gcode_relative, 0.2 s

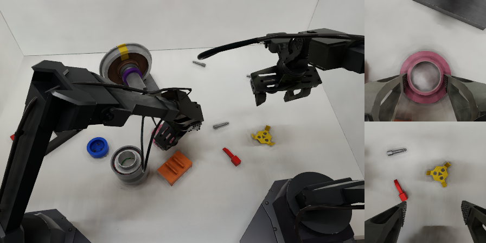R 255 -282 205, 17 0 -98, -1 -100 0, 67. L 307 -9 24, 34 32 -88, 70 -72 1, 58. Camera -119 -3 715, 56 -8 -83, -15 -99 -1

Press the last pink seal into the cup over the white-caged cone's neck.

T1 G91 G1 X0.0 Y0.0 Z0.0 A0.0 B0.0 C0.0 S67.6
T2 G91 G1 X-0.2 Y0.1 Z0.6 A0.0 B0.0 C0.0 S16.4
